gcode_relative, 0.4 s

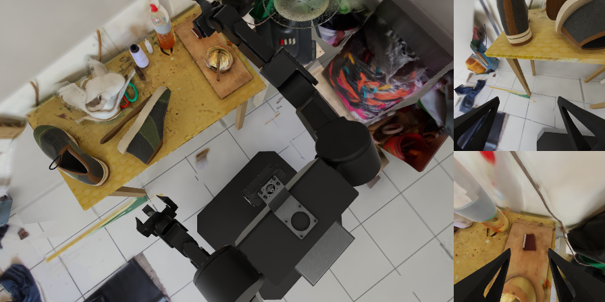R 752 -321 125, 68 2 -74, 3 -100 0, 64. L 423 289 21, 83 12 -54, 5 -99 -14, 99. Base. Camera 242 76 1106, 11 -12 -99, -72 -70 0

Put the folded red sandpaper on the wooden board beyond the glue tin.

T1 G91 G1 X-20.0 Y2.7 Z38.4 A-0.2 B-5.8 C0.7 S64.5
M100 (base) 0.0 0.0 -0.1
